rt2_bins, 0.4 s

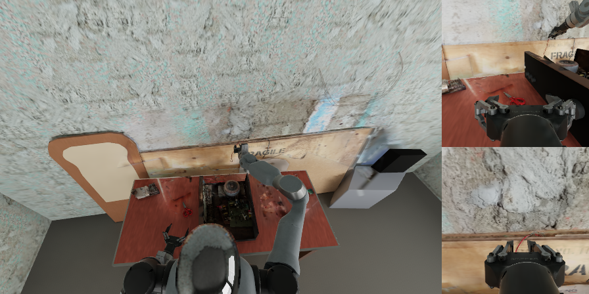R 853 -115 210, 87 16 -47, 18 -98 -1, 30. L 289 214 124, 94 -15 -31, -16 -99 1, 102. Camera -71 -22 1244, 66 2 -75, 5 -100 1

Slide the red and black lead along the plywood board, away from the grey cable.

0 125 129 119 128 127 128 169 128 128 128 128 128 128 0
